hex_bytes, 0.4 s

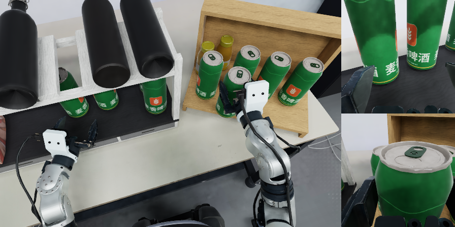R 164 479 369, -19 6 98, 98 -1 19, 65. L -243 552 294, 12 6 99, 99 0 -12, 81. Camera 681, 0 87 50, 100 0 0

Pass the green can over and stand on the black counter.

7F2570728A487E98046478149C06E25D87EF804015
